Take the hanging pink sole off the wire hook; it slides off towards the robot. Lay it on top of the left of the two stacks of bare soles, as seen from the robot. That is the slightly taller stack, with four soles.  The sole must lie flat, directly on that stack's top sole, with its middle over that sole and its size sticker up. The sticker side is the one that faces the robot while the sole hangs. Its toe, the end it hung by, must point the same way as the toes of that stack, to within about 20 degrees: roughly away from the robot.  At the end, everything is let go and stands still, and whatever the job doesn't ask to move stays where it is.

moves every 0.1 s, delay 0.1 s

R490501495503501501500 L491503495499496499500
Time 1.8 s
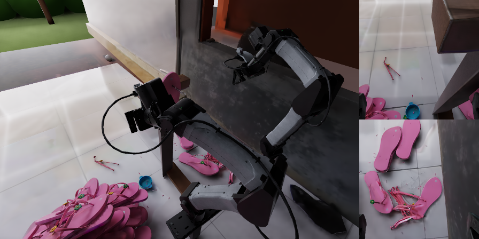C539 R573600444474588541584499555098 L468597375454551572585500553098

R480502489506503502500 L483507489498493498500
R469503482511500503500 L473511482497488496500
R466499481515499505500 L467514478496486495500
R471497487515500505500 L471514481496488495500
R472496491516500506500 L471513480496488495500
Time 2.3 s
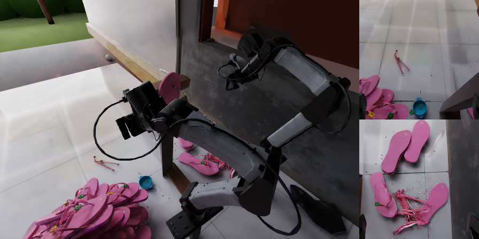C539 R562603436470584545580495560098 L459600369447556564577499564098

R470498492516500506500 L470512478496488495500
R468499489517499506500 L467511475497486496500
R478495495513501506500 L477505482498491498500
R477493496513503508500 L476503483498491499500
R474495494514503510500 L473502481498490499500
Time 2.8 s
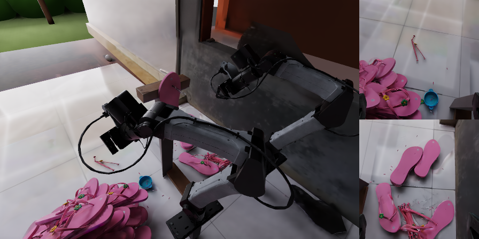C539 R550605429463574556575488565098 L447608360443565551564495577098

R466499485515501512500 L465504475497488498500
R475496491512503511500 L472501481498490500500
R475492493512506514500 L472500481498491501500
R473492492512507517500 L471500479498490501500
R468496485512505518500 L464503474498488500500
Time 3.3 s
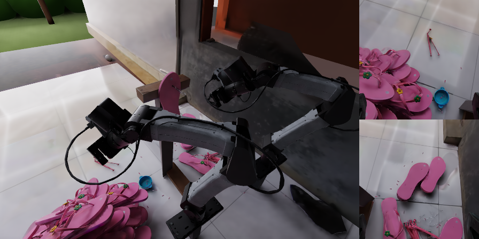C539 R538608422455564562573486567098 L437613353441570541553495585098

R477494490509506516500 L471501480499491500500
R478491491509506517500 L471501480499491501500
R476492488510505518500 L470500478499490501500
R471498481510503518500 L464502473498488501500
R477496487508504515500 L471501479499490501500
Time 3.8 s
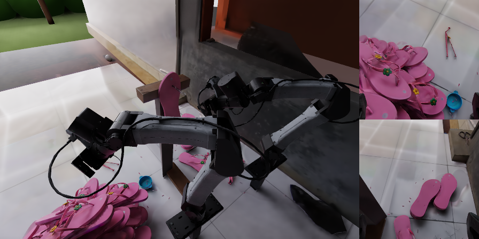C539 R527612412444548568572489568098 L425619342439574529539495592098

R479493488509504516500 L472502479499491501500
R479492486510503516500 L470501476499490501500
R477496479511500515500 L464503471499488500500
R482495486509501512500 L471502477499490501500
R484492487510501511500 L472504478499490500500
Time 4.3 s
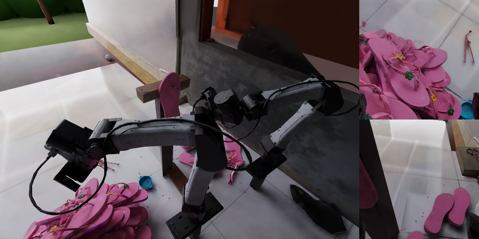C539 R518615404437535570572491569098 L416623334439577521528496596098

R484489486510500511500 L471504475499490501500
R482493481512498509500 L465506470499488501500
R487494486509499507500 L473505475499490501500
R487492488509500508500 L473505476499490501500
R486490487508501509500 L471504475499490501500
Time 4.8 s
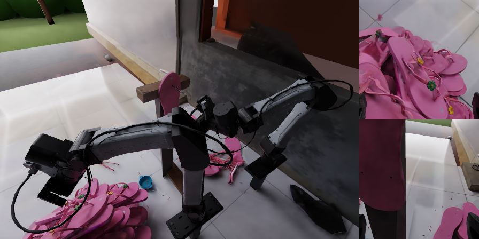C539 R512615397432522570569488571098 L406629325440579512515497599098

R483493483509500508500 L465506469499488501500
R487495487507500507500 L473506474499490501500
R489493491505501508500 L475508474499490501500
R489492493504502509500 L473507473498490501500
R486493491503502509500 L468508469498489502500
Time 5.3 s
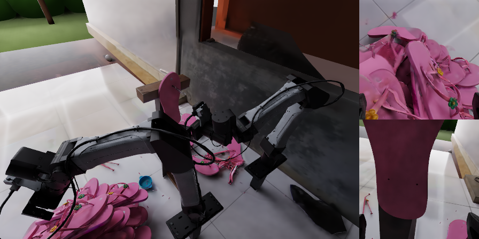C539 R505615392429511570569486571098 L397634316441580504504497600098

R489495492502501507500 L473507474499490502500
R491493494501501507500 L478507477499491501500
R493490495500501508500 L480504480499492502500
R493491495500501507500 L479502480499493502500
R493492495499501506500 L483504481499493502500
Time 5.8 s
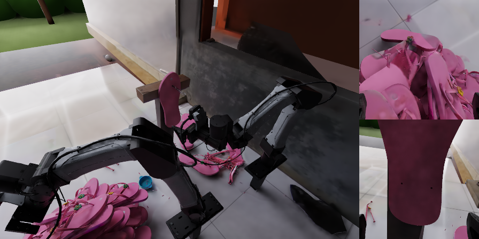C539 R501616390429505571570488571098 L389638307441581497494499600098

R494492496499501506500 L485503484499494501500
R495491496499501505500 L488502487499495501500
R496492497499501504500 L488500488499496502500
R497491497500501504500 L490501489499496501500
R498492497500501503500 L490502488499496501500
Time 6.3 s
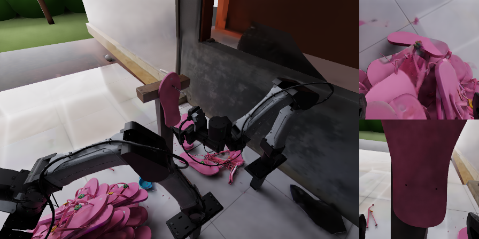C539 R500616389430503571570491570098 L385640303441581494488499599098

R498493497 L489502489499496501500
R498494497 L491502490499496501500
R498495498 L492500492499497501500
R499497499 L494499493
L494498494
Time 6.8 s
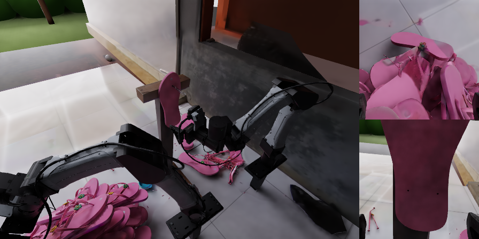C539 R499615389430502572571492570098 L383641301442581492486500599098

L495499495
L495498495
L495499495
L496499496
L497500497
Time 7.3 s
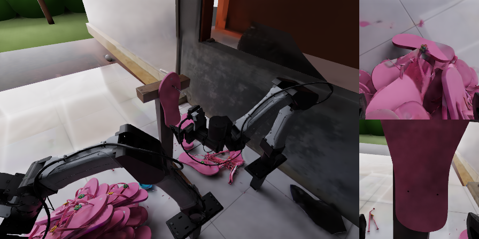C539 R499614389430502572571492570098 L382641300441580491485500599098

L499500498
hold
hold
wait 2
R495497506499503500500
R490494513499506499500
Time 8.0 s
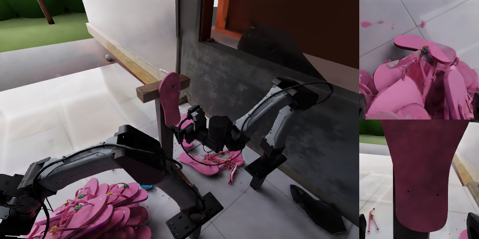C539 R499614389430502572571492570098 L382641300441580490484500599098

R486493519498509498500
R488498523498510497500
R493504521499508496500
R496509518499507496500
R496509516499506496500
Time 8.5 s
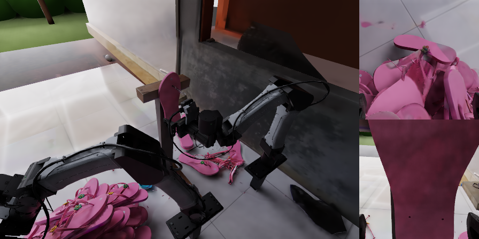C539 R493611393436503577577493564098 L382641300441580490484500599098

R496506515499505497500
R497505515499505498500
R498505514499505499500
R497506514499504499500
R498505512499504499500
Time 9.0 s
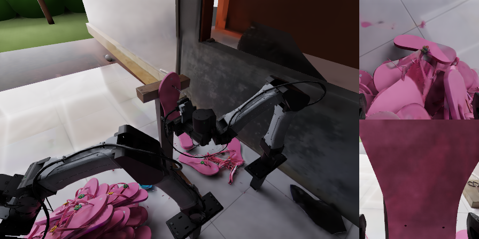C539 R491611397440504580579492561098 L382641300441580490484500599098

R499504512499503499500
R498503511499503499500
R499504510
R500505508
R501505506
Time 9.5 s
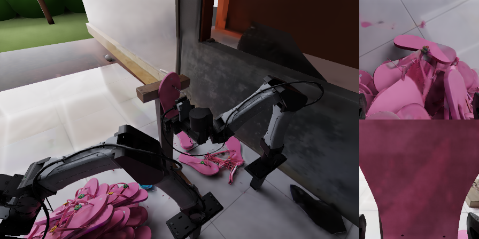C539 R490611399441504581580492559098 L382641300441580490484500599098

R501504506
R501504506
R501504506
R501504505
R501503503
hold
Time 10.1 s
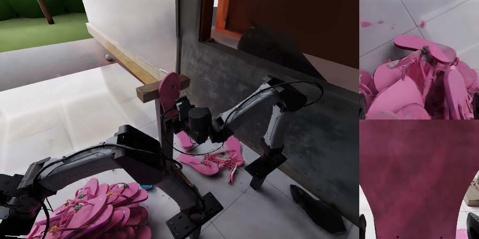C539 R490612400442505581581492558098 L382641300441580490484500599098

hold
hold
hold
R500500500500500500460
R500500500500500500460
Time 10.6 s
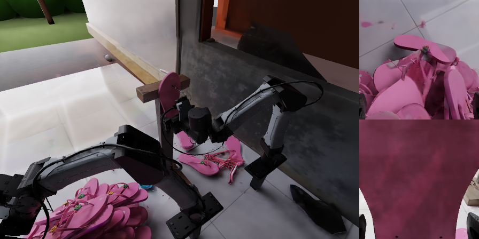C539 R491612400442506582581492558078 L382641300441580490484500599098

R500500500500500500471
R500501500500500500481
R500500500500500500481
R500500500500500500481
R500495500501497500490
R501490500502495501490
R502490498503493502490
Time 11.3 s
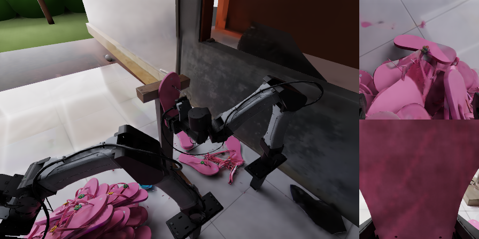C539 R490612400442505581581492558069 L382641300441580490484500599098

R503490496503491503490
R505490492503492503490
R507490489502494502490
R511491485502496502490
R513492481501497502490
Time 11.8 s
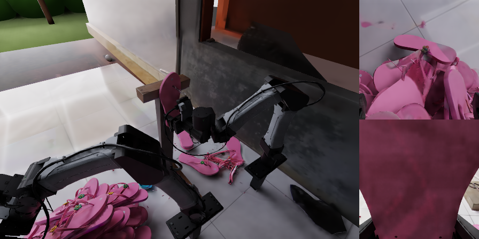C539 R491612400438504578578491562069 L382641300441580490484500599098

R518492473501497502490
R522492468
R526492467
R527492467
R520493478
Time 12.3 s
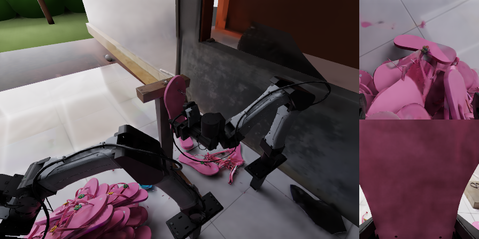C539 R497611390436503577576491564069 L382641300441580490484500599098

R518494480
R517495482
R518495480
R515494485
R513495487
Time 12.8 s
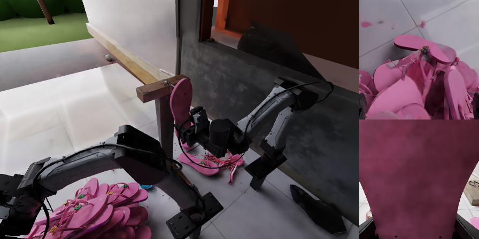C539 R502610381436502577576493564069 L382641300441580490484500599098

R512496489
R513497489
R512496490
R512496491
R513496492
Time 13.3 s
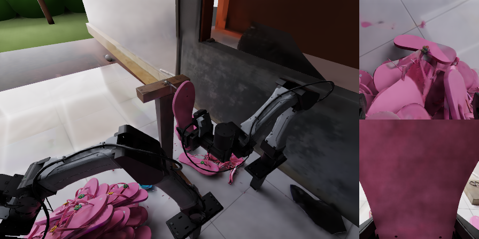C539 R504610377435502576576492565069 L382641300441580490484500599098

R513495492
R511495495
R509496498
R508496500
R507496499
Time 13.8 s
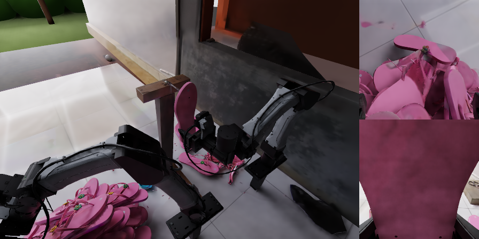C539 R506610375436502576576491564069 L382641300441580490484500599098

R507496499
R507496499
R506497499
R504498500
hold
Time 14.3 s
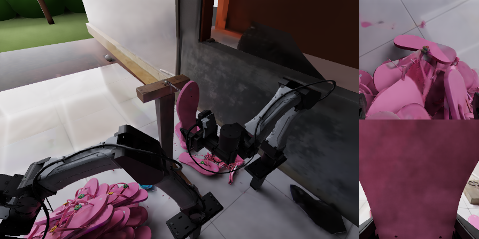C539 R508609375435501576576492564069 L382641300441580490484500599098

hold
hold
hold
hold
R509506505
R518511509499501500490
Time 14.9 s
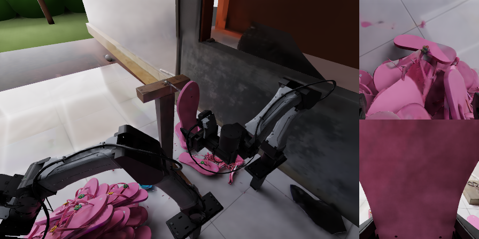C539 R508609375436501576576490564069 L382641300441580490484500599098

R525518516499502501490
R526520519498503502490
R525522521497504503490
R521523524496506503490
R518523527495507504490
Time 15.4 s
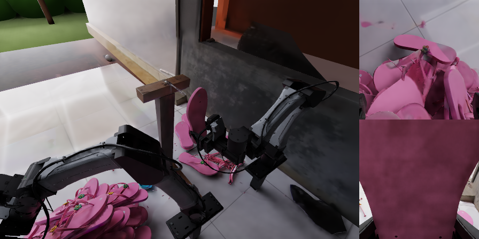C539 R519619382437503577576486563069 L382641300441580490484500599098

R517527531495509503490
R512522524496507502490
R509522525496507501490
R506524527495507500490
R506530534495508499490
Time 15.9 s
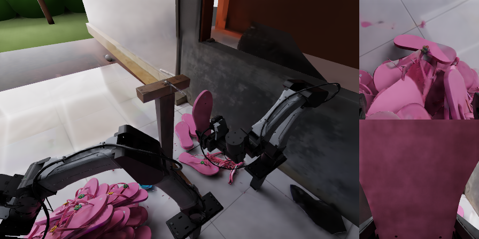C539 R525627392445506583582488555069 L382641300441580490484500599098

R503525524495505499490
R500528524494505497490
R497530525493505496490
R497536533491507494490
R496528524493504496490
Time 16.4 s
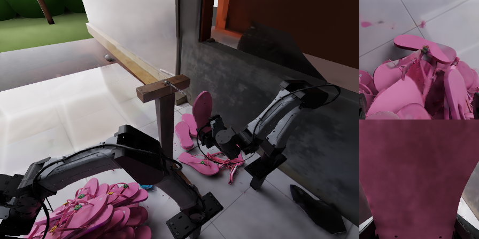C539 R527636403453512588587486548069 L382641300441580490484500599098

R494527523491503496490
R492527524489504496490
R492532532487506494490
R491525523489504496490
R490526522487503497490
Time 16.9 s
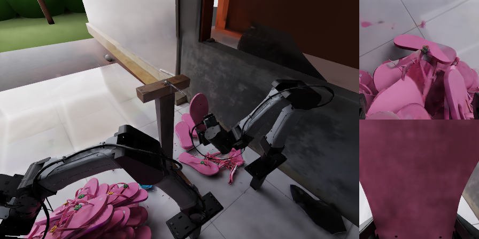C539 R527648416464527589589482542069 L382641300441580490484500599098

R490528524485503496490
R489530528484505496490
R490533531482505495490
R490536529481504495490
R491533526482504496490
